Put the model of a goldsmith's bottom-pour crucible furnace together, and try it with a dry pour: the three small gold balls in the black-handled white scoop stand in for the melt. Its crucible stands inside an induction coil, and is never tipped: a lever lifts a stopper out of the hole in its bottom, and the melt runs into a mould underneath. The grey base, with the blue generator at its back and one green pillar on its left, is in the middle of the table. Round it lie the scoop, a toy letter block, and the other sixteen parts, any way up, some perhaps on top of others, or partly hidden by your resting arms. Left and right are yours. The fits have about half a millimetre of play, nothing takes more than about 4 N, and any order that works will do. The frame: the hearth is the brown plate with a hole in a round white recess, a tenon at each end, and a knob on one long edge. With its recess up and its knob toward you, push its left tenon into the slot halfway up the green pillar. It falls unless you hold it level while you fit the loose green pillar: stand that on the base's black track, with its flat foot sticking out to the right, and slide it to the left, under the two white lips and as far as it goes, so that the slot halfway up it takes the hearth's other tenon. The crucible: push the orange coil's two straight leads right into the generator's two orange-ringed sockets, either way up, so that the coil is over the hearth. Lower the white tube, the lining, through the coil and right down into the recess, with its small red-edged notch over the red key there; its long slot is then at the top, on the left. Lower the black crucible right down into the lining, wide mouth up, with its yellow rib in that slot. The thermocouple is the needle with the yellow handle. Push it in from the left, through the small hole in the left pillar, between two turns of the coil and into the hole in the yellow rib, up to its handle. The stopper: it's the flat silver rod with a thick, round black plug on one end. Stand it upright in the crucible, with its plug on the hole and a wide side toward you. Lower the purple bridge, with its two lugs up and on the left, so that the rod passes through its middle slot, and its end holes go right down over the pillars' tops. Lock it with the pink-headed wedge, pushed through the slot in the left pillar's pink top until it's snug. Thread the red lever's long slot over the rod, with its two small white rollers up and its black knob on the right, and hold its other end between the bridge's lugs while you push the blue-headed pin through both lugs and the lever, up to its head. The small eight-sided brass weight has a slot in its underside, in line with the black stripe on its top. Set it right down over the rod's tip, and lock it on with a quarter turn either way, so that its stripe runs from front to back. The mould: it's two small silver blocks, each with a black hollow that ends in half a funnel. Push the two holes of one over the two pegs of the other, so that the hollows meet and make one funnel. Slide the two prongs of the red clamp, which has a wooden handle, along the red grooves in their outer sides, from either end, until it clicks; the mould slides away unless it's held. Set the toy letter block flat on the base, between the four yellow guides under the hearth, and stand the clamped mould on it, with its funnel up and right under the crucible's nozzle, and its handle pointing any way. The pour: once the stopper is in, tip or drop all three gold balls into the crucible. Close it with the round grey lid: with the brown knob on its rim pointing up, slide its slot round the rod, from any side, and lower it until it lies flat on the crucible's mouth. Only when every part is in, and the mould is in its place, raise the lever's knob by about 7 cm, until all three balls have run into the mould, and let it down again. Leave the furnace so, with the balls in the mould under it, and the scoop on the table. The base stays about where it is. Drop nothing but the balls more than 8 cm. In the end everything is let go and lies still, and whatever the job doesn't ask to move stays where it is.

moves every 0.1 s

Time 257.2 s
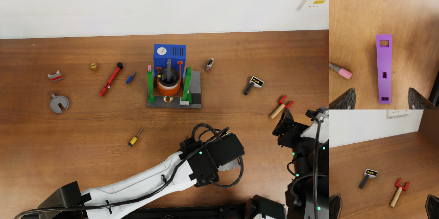C568 R590631299530535589595500468079 L529666269522597508527501404055

L501504501
L503509501
L504519501
L506528501
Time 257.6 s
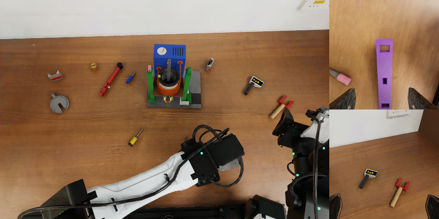C568 R590631299530535589595500468079 L531670270524597508527502404055

L506533500498500502500
L505532500
L503522500
L503517499
